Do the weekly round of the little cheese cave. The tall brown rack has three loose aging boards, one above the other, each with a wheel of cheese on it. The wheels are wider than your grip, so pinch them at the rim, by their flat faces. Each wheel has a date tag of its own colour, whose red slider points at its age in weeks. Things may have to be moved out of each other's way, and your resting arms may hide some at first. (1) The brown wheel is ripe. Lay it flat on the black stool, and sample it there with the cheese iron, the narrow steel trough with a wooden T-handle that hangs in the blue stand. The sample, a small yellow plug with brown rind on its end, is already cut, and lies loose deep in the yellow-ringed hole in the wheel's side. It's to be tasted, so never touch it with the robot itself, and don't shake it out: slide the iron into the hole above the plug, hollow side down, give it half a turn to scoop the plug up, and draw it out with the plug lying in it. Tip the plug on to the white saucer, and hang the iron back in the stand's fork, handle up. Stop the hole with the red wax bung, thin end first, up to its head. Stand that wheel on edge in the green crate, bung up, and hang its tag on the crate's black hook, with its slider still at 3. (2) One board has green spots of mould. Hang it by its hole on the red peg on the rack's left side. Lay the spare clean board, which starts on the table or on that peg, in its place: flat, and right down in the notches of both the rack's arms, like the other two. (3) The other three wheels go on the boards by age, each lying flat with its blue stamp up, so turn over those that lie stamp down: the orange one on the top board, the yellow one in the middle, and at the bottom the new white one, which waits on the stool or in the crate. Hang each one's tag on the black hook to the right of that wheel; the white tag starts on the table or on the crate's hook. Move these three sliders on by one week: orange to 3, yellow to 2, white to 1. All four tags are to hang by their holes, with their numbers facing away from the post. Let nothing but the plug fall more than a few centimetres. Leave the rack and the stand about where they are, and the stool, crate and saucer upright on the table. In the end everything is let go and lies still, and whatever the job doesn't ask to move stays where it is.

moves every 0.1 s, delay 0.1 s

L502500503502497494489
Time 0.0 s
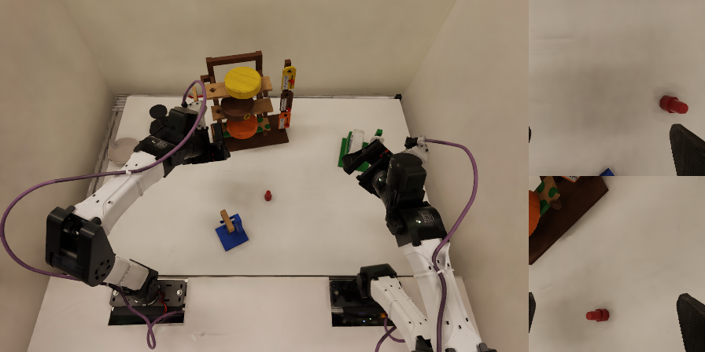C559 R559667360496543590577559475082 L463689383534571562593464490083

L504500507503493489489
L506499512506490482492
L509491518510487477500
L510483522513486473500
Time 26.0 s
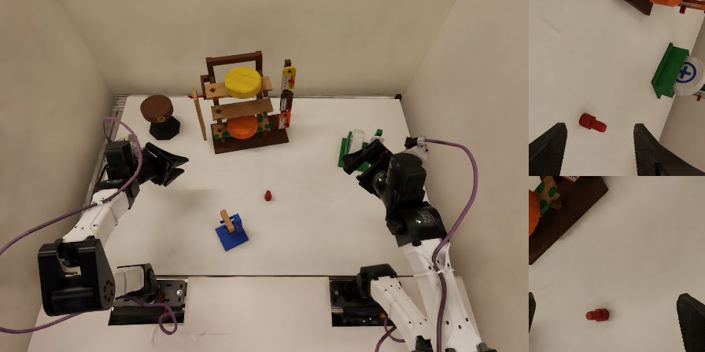C559 R559667360496543590577559475082 L439698378546553571542416536040

L518513469483505511500
L517509471484504511500
L518508469484505512500
L524506464484506513500
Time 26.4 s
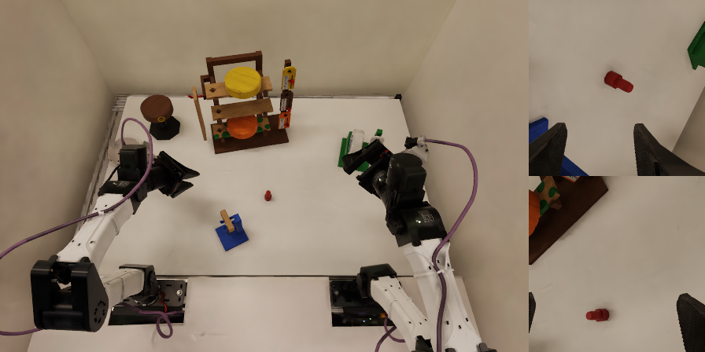C559 R559667360496543590577559475082 L446699367545565561551425542040

L519504471487505511500
L517503471486503511500
L517504470484502512500
L522503465483504513500
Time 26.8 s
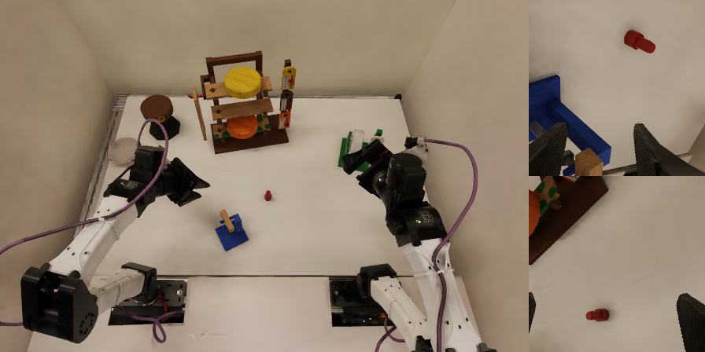C559 R559667360496543590577559475082 L454698358544574551561433543040

L517504471486503511500
L514506471485502512500
L514507470484501514500
L521504465484503515500
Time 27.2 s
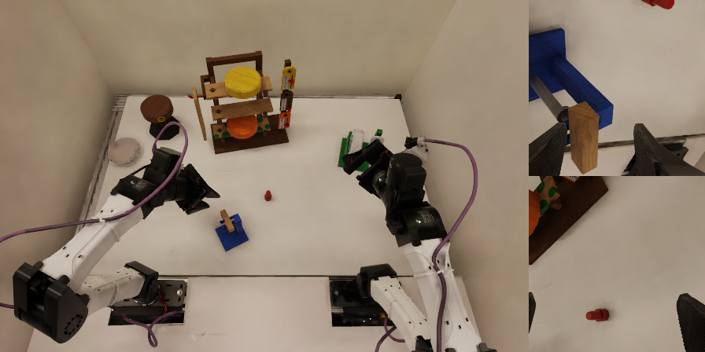C559 R559667360496543590577559475082 L462697349542581542569442543040

L516505472486502513500
L512507471486501514500
L510507472486500515500
L514505470486502516500
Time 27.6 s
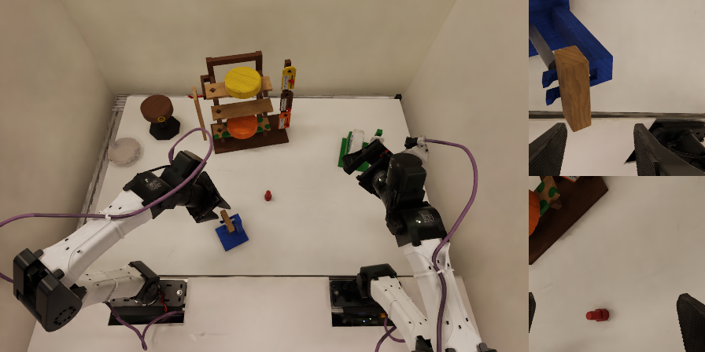C559 R559667360496543590577559475082 L469696339538587531576451543040

L512505475488502514500
L505512481489500515500
L500517485489499515500
L500518486489500515500
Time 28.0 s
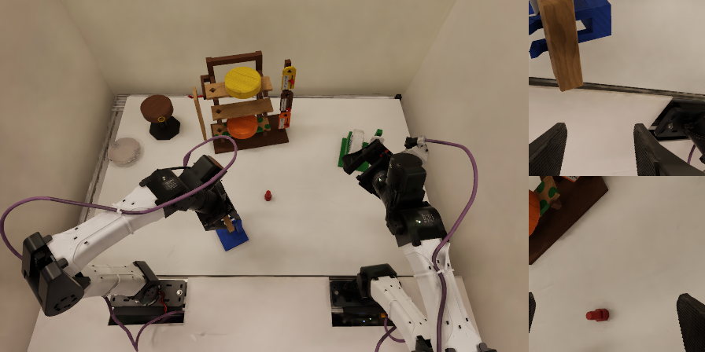C559 R559667360496543590577559475082 L475696332532592521581462543040

L500515488491500514500
L497514492493500513500
L495513495494499512500
L493515497494499512500
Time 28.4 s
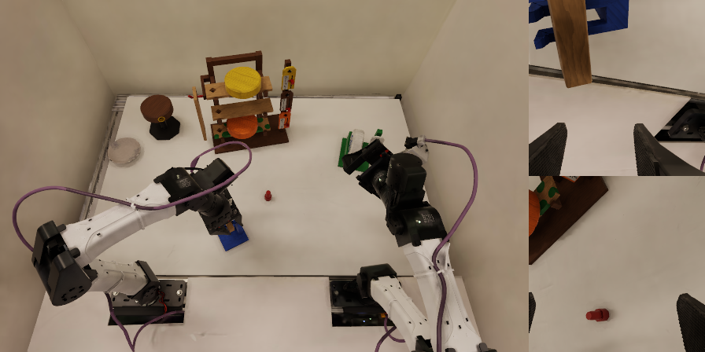C559 R559667360496543590577559475082 L477699329527595516584468544040

L493515498494499512500
L494516498494500511500
L494513498495500511500
L494510498496500510500
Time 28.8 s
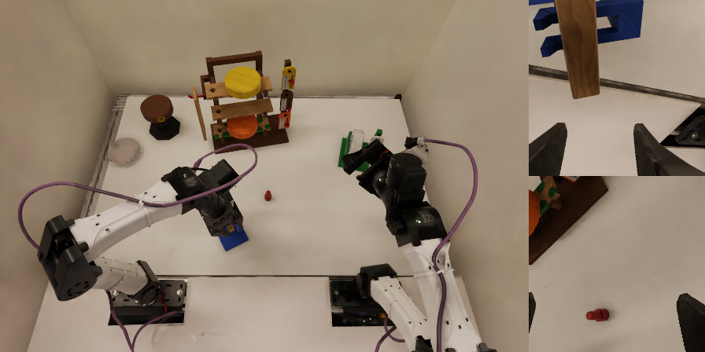C559 R559667360496543590577559475082 L476702329524596513585473545040

L494508498497500509500
L494506498497500508500
L494506498497500508500
L494505497497500507500
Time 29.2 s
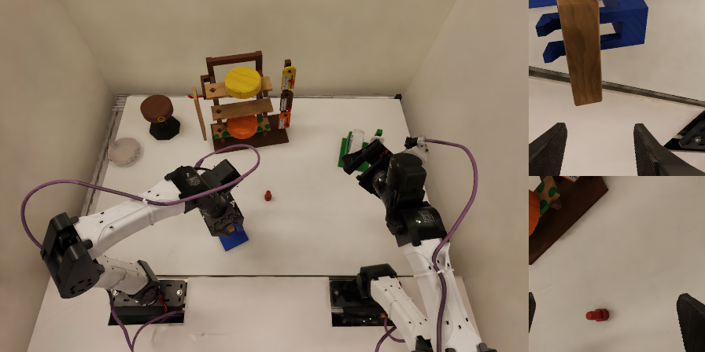C559 R559667360496543590577559475082 L476703329521597512585476546040

L494504497498500505500
L495502497499500503500
L498500498
hold
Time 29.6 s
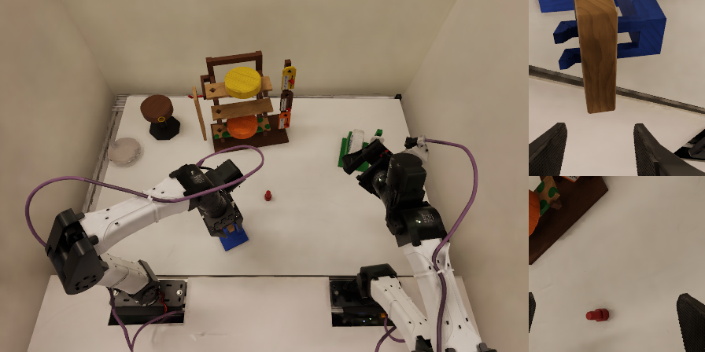C559 R559667360496543590577559475082 L474704329516598510587481547040

hold
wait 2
L500509500498500503500
L500516500495500505500
L500517500495500505500
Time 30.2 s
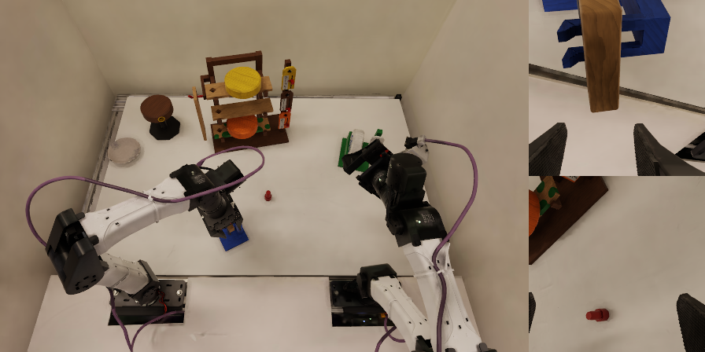C559 R559667360496543590577559475082 L474705328514599509587483547040

L500517500495500505500
L501513500496500504500
L501513500496500504500
L501513501496500504500
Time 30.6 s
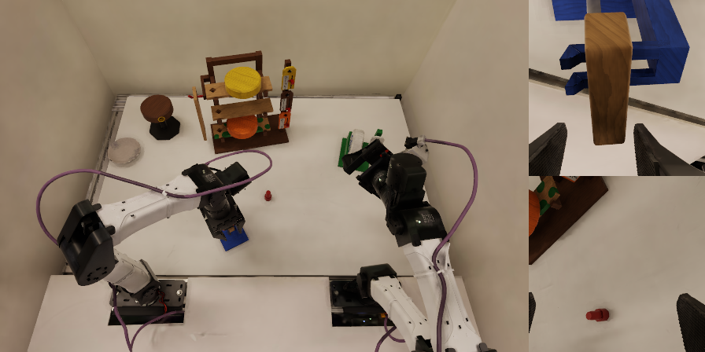C559 R559667360496543590577559475082 L474710328508600504588491547040

L501511501497500503500
L502509501497500502500
L502509501498500502500
L502509501497500502500
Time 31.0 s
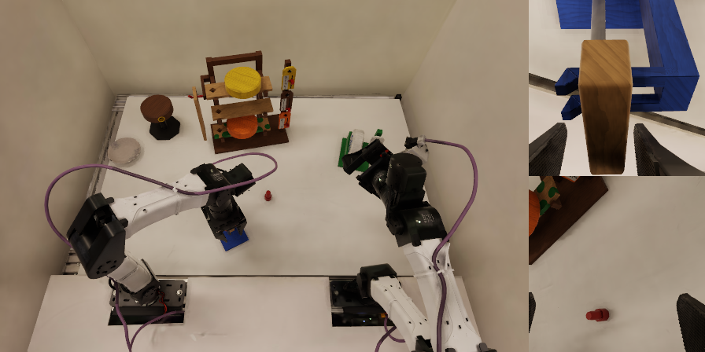C559 R559667360496543590577559475082 L474713328504600501588496548040

L502507501
L502504501
L502501501
L502500501
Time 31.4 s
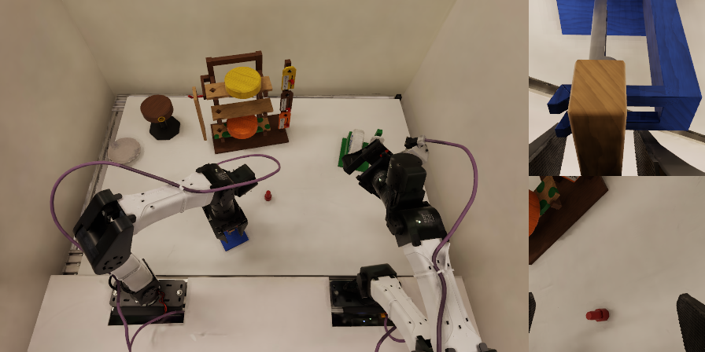C559 R559667360496543590577559475082 L474715328501600499588499548040

L502500501
L502500501
hold
L501500500500500500460
L501501500500500500460
L501501500500500500474
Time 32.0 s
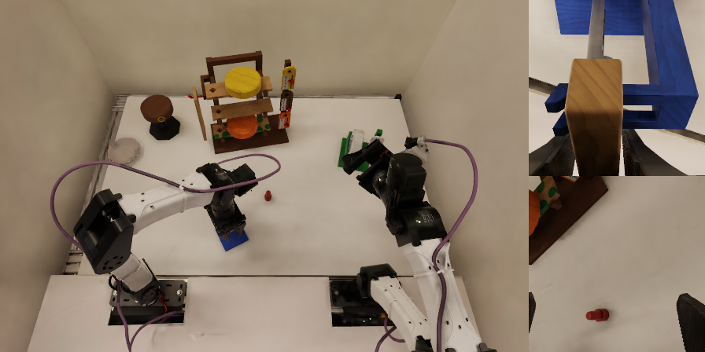C559 R559667360496543590577559475082 L474715329502600499588499548020

L501500500500500500486
L501500500500500500486
L500500500500500500486
L500498500501500499490
L500495500501500498490
L500493500502500497490
L499491499503500497490
L497491498503500497490
L495490497503500496490
L495492497502500497490
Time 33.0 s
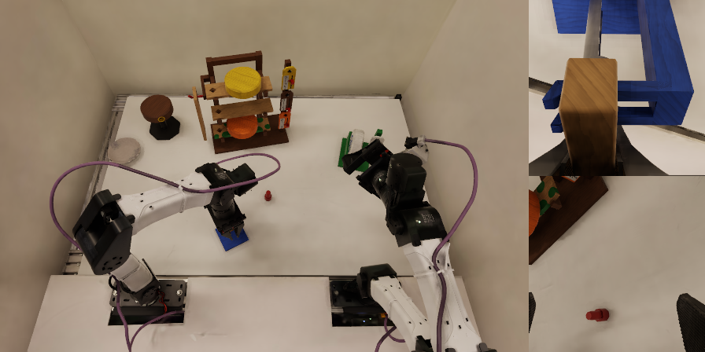C559 R559667360496543590577559475082 L475714329503600500588497548015

L495496496
L494499496
L494500496
L494501496
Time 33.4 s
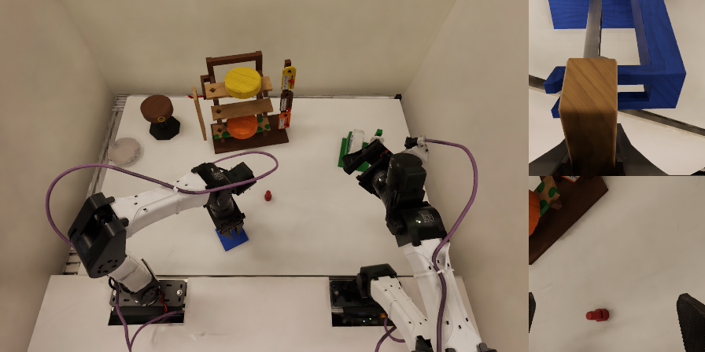C559 R559667360496543590577559475082 L475712329505600502588495547015

L494501496
L494500496
L496499498
L498499500
hold
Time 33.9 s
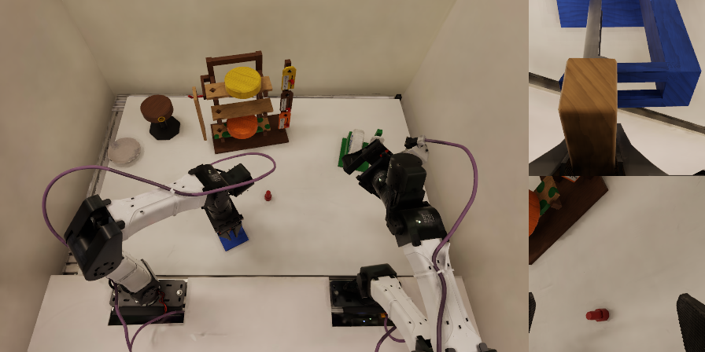C559 R559667360496543590577559475082 L474712328505600502588494548015

L499502500
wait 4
L495501497
L490501495500499500490
L486500492
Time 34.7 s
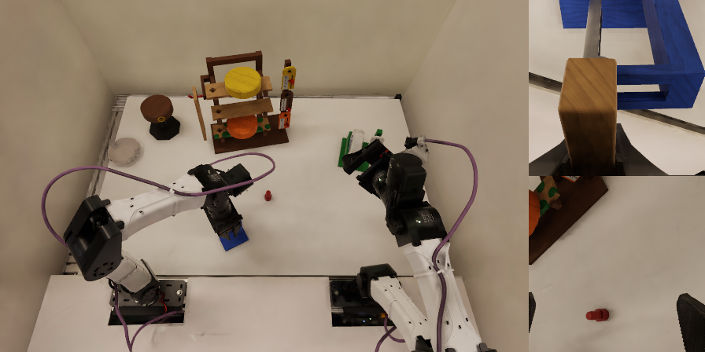C559 R559667360496543590577559475082 L473713328504600501588495548015

L485497492502498499490
L485496492502498498490
L483497491502498498490
L479497495503498499490
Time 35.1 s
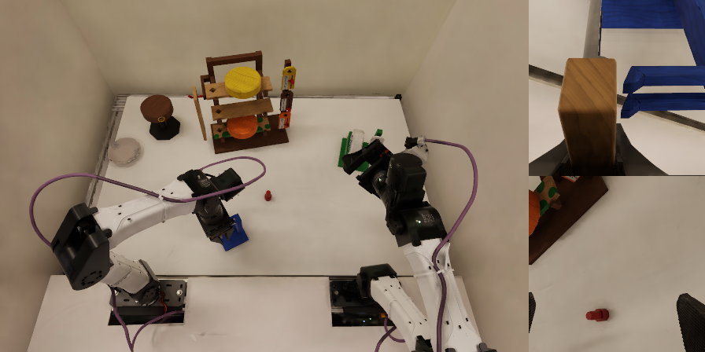C559 R559667360496543590577559475082 L468713325505600502587495549015

L475496498504500500490
L470495509505504504490
L464495518505508509490
L467498519504509511490
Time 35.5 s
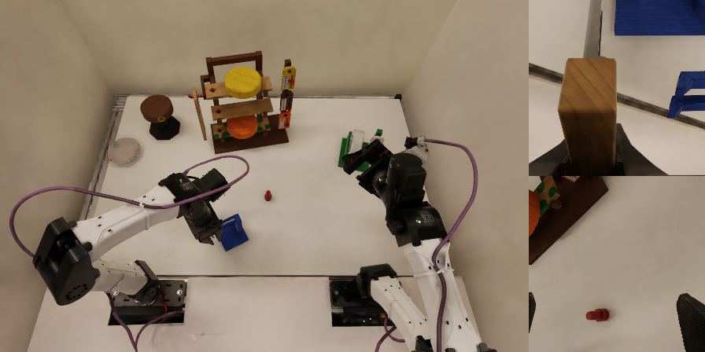C559 R559667360496543590577559475082 L461711326507600506586491551015

L465497522505513514490
L465495526506515516490
L469494526506514515490
L469492530507516517490
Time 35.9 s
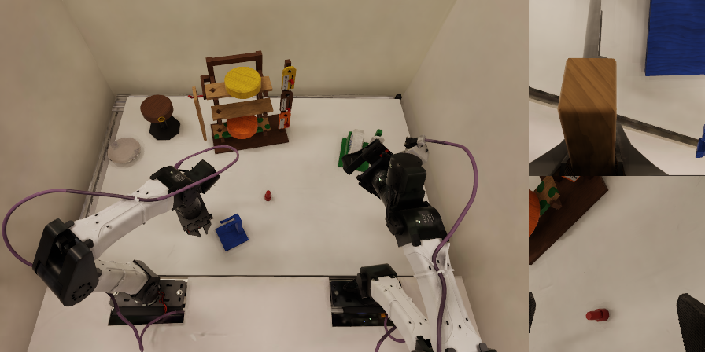C559 R559667360496543590577559475082 L451711333497599511591498542015

L468492532508518519490
L468492535509519521490
L469492537509519523490
L472492537510520524490
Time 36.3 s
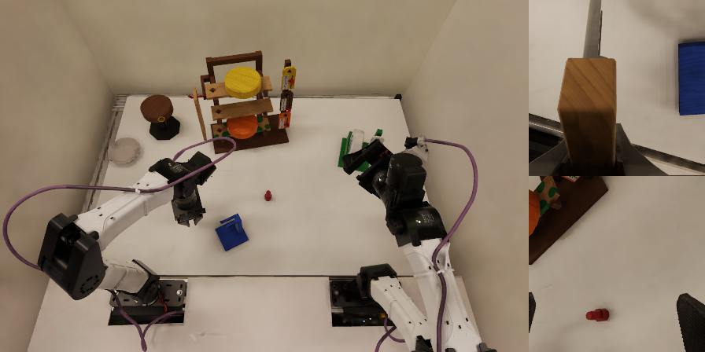C559 R559667360496543590577559475082 L442711340484597517595511528015

L474491539511520523490
L476491541512520523490
L477490542513520523490
L478491543514519523490
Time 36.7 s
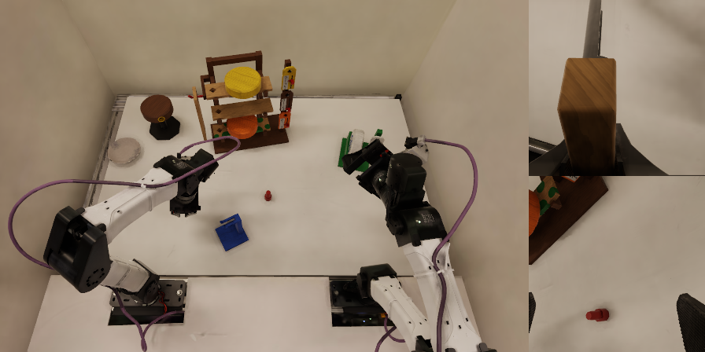C559 R559667360496543590577559475082 L437711347472592526596525513015

L478491543514519524490
L477493541513519524490
L476495539512518525490
L476494539512518525490
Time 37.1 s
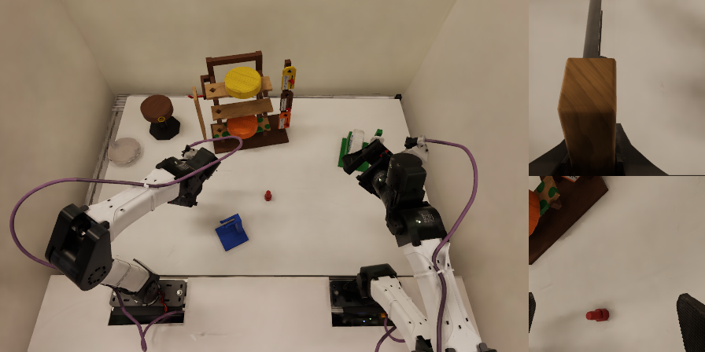C559 R559667360496543590577559475082 L433709356464583542591541498015

L477493541513518525490
L478491541514518525490
L479488542515518524490
L481485543515518523490
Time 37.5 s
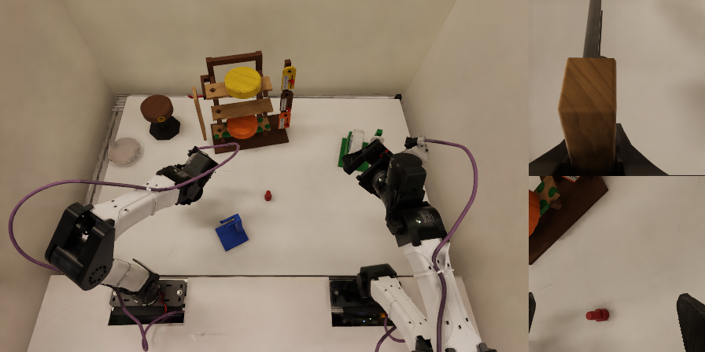C559 R559667360496543590577559475082 L426712364457572554579559485015

L483480543517517522490
L485477543518516520490
L487476541518515519490
L488475540518515518490
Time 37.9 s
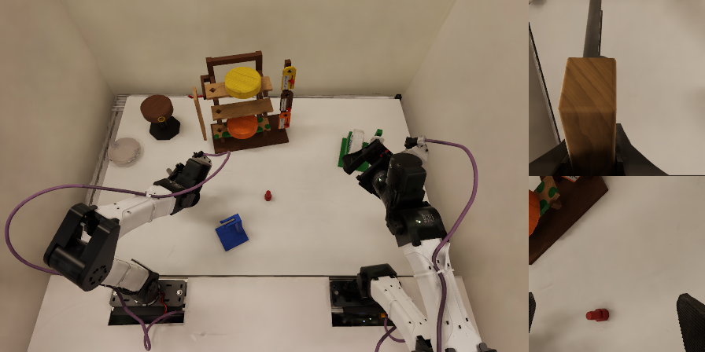C559 R559667360496543590577559475082 L421713372457560567563573475015

L488474539518514518490
L489475539517514517490
L490476539516515517490
L492479538516516516490
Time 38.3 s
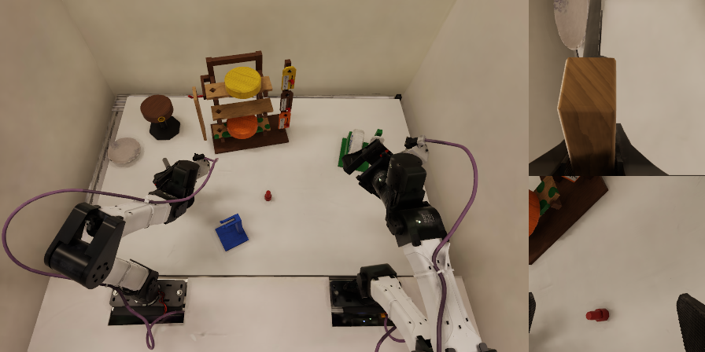C559 R559667360496543590577559475082 L416712380458546578546585474015

L493480537516517516490
L494478538517518516490
L494475540518519516490
L494473541519521517490
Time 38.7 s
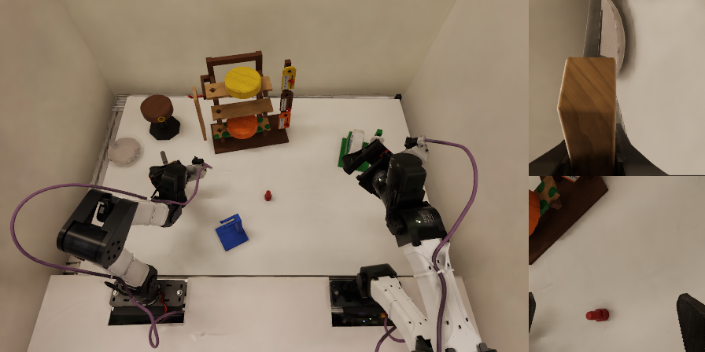C559 R559667360496543590577559475082 L412713387464536586528592473015

L494471541519522518490
L497470539519520516490
L501468537519517513490
L504467533518514510490
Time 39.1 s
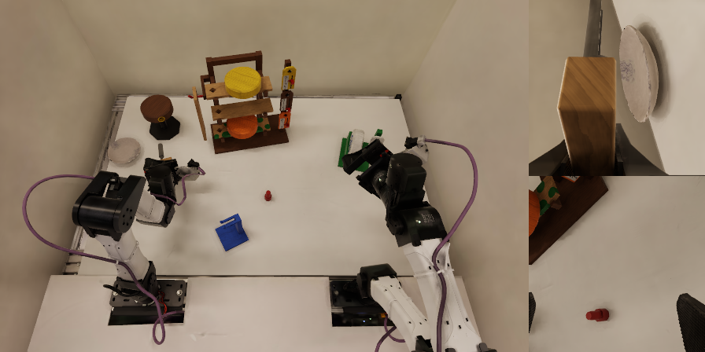C559 R559667360496543590577559475082 L407715395473527592510596475015

L505466531518512507490
L505466530517508504490
L505469527515506502490
L505473524514504501490
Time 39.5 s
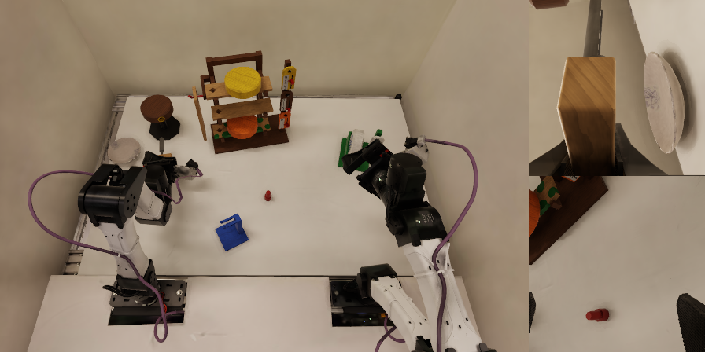C559 R559667360496543590577559475082 L407713401480520596502598480015

L503476521512502500490
L501478520512501500490
L500479519511501500490
L501479517511501500490
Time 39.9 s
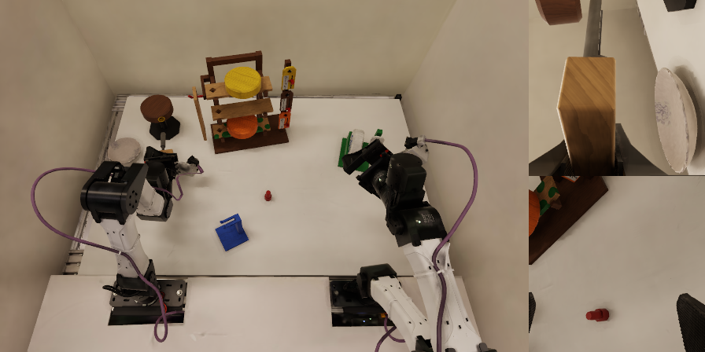C559 R559667360496543590577559475082 L407712404482517597501598483015

L501479513510501500490
L502478511510501499490
L502478511510501499490
L502478511510501499490
L502478511510501499490
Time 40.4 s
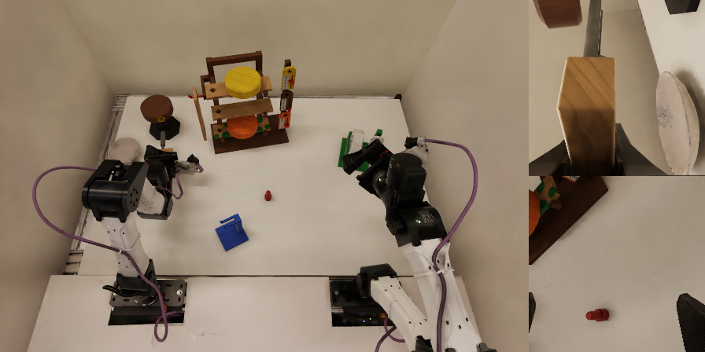C559 R559667360496543590577559475082 L407712406481517597501599483015

L502480509510501499490
L501486506507501500490
L501493502504500500490
L500498501
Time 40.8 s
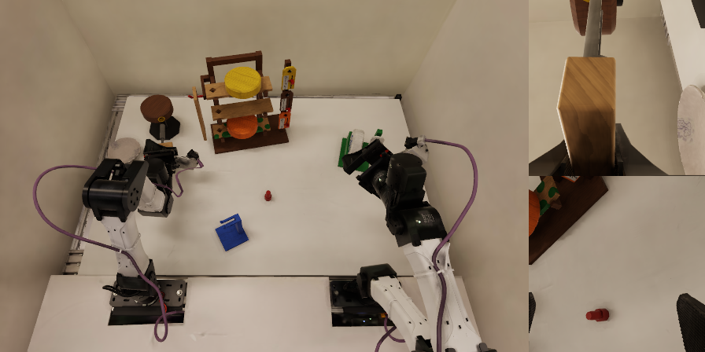C559 R559667360496543590577559475082 L408707408482509598501600491015

hold
hold
hold
hold
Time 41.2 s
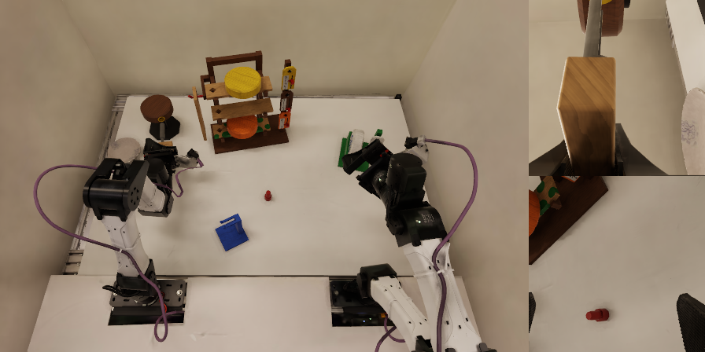C559 R559667360496543590577559475082 L408706408483508598501600492015

L500501502
L499501506
L499502506
L499504507500500500490
L499506506
L499505505
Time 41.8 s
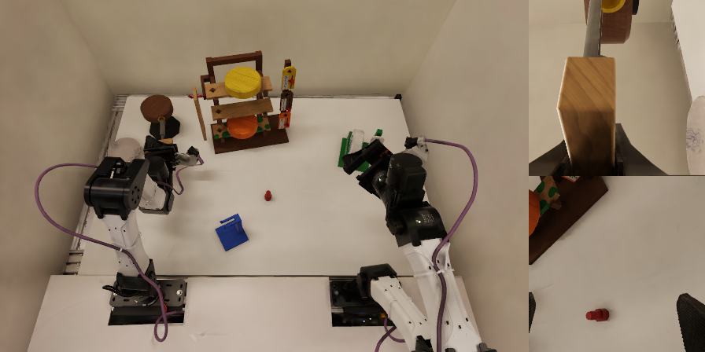C559 R559667360496543590577559475082 L408706411483506598502600494015

L499501503
hold
hold
hold
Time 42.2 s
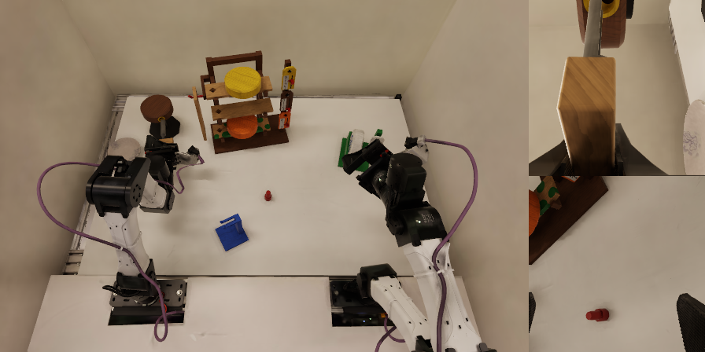C559 R559667360496543590577559475082 L408707412482506598502600494015

L499501502
L499501504
L499501506500499500490
L499503507
L499506506
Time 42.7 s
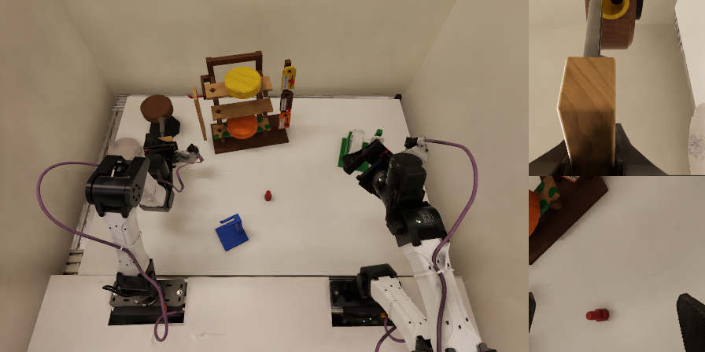C559 R559667360496543590577559475082 L407705413482505598502600495015

L498507505
L498506504
L498506502
L498506501
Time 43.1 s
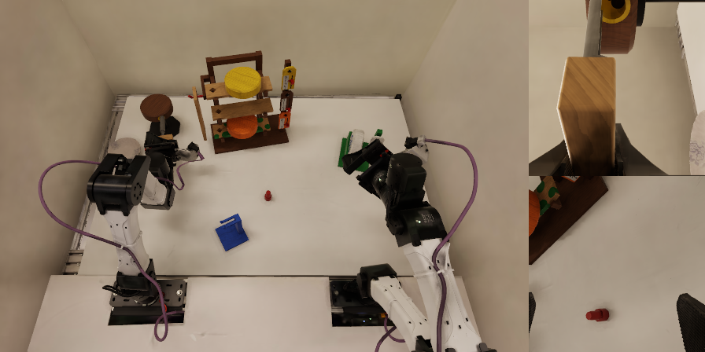C559 R559667360496543590577559475082 L407705415482504598502600496015

L499506500
L499506500
L499506500
L499506500
L499506500
L499505500
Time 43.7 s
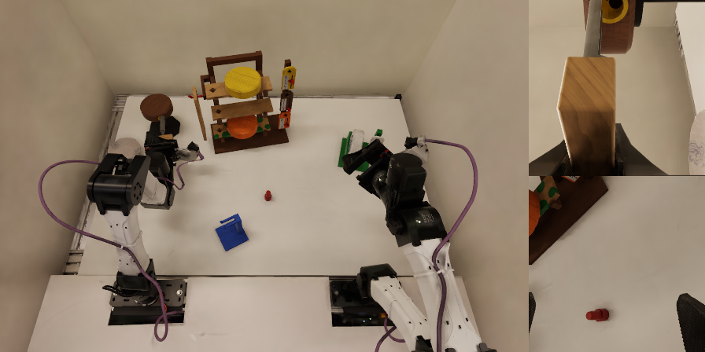C559 R559667360496543590577559475082 L407706415482505598502600495015

L499503500
hold
hold
L500498500
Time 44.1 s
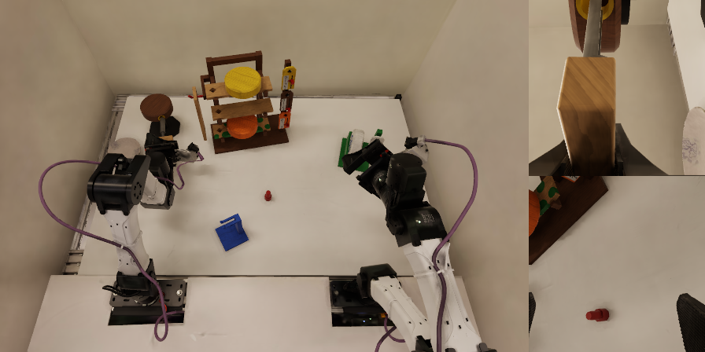C559 R559667360496543590577559475082 L407707415482507598502600493015

L500498500
L500498500
L501498500
hold
L500498500
L501498500
L501498500
hold
L500498500
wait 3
L497498500502499500490
L494498500
L492498500502498500490
L489498500
L489498500501497500490
L488499500501497500490
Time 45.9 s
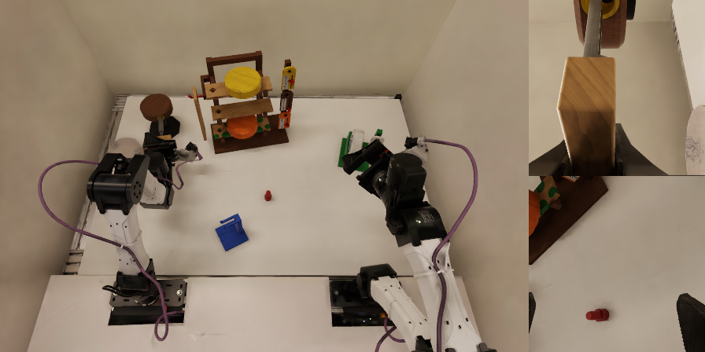C559 R559667360496543590577559475082 L405707415480506598502600495015

L491499500
L494500500
L496500502
L496500504
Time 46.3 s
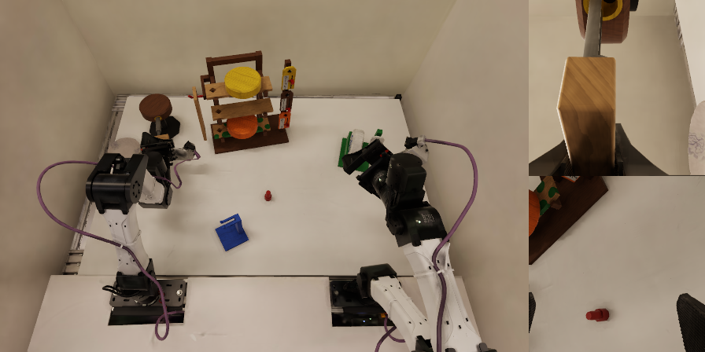C559 R559667360496543590577559475082 L403707415479505598502600495015

L496500504
L497500502
L497500501
L498500501
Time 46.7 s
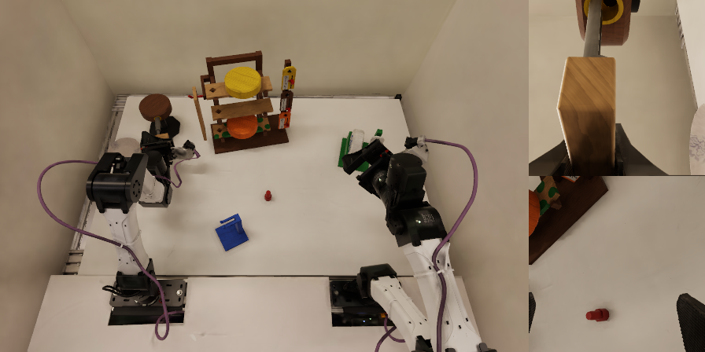C559 R559667360496543590577559475082 L403706416479505598502600496015

L498501501
L498501501
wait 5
L499501503
L498501505501500500490
L498501506
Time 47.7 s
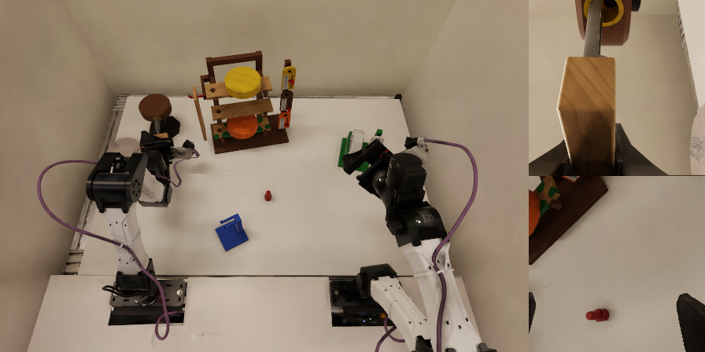C559 R559667360496543590577559475082 L402706417478504597502600496015

L498501506
L499500507501499500490
L499500506
L499501507
